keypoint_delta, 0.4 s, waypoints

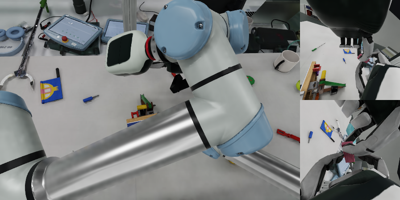R -28 476 483, -94 26 21, -19 -93 32, 32, tips 26 107 204, 30 151 206, 11 102 144, -14 105 142, -31 108 141. L -34 478 463, 16 82 55, -98 21 -3, 9, tips -27 106 207, -30 130 207, -15 98 148, 10 103 143, 26 109 141. Camera 804, 4 85 52, 100 -4 0

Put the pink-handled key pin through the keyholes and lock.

R501502499502508499499496504t500500500i500499500 L501500500508498500491501500t500499500i500500500r500500500l500500500
